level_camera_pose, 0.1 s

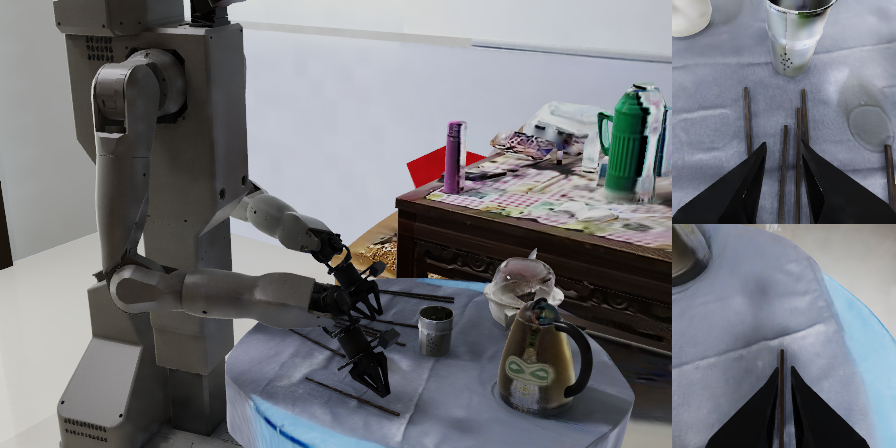R 100 892 1425, 53 74 -42, -60 -2 -80, 14. L 99 895 1790, 59 72 -37, -51 -2 -86, 39. Camera 941, 0 34 94, 100 0 0
R525723606553574458440498420014 L525724697559572463449498414039

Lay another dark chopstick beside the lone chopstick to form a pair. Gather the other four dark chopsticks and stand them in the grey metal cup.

R522718615550578463441499419019 L525724698561571465451500413040
